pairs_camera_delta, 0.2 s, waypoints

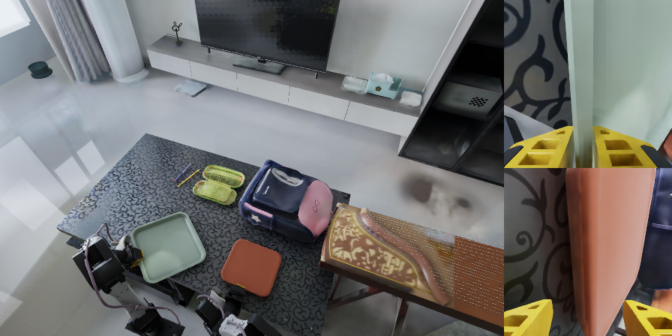R -50 493 1112, 33 -24 91, 21 -92 -32, 46. L -478 389 1216, 53 30 79, 69 -69 -20, 11. Camera 1214, 0 -66 -75

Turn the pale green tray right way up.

R: position x=+0 y=+0 z=-1 rotation rx=+1.1 ry=+1.0 rz=-1.6 grip=-1 | L: position x=+14 y=+20 z=+7 rotation rx=-2.2 ry=+2.6 rz=-1.6 grip=-5
